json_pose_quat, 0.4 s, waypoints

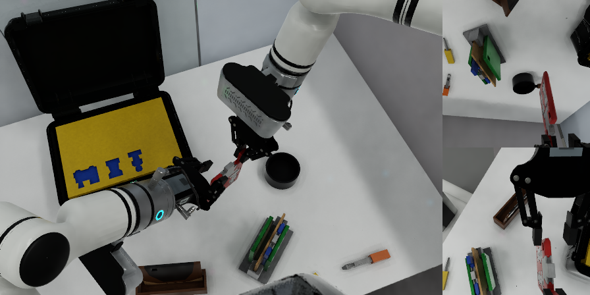R 372 -132 250, -5 29 -96, 92 39 7, 7. L 342 -67 275, 33 -68 -66, 92 38 7, 29. Camera 90 12 841, 45 -17 -88, -35 -94 0
{"right": {"position": [0.372, -0.132, 0.250], "rotation": [0.100, -0.541, -0.828, -0.108], "gripper": 0.007}, "left": {"position": [0.342, -0.067, 0.275], "rotation": [0.359, 0.516, 0.750, -0.204], "gripper": 0.029}}

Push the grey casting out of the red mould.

{"right": {"gripper": 0.000}, "left": {"position": [0.360, -0.101, 0.243], "rotation": [0.358, 0.513, 0.754, -0.200], "gripper": 0.028}}
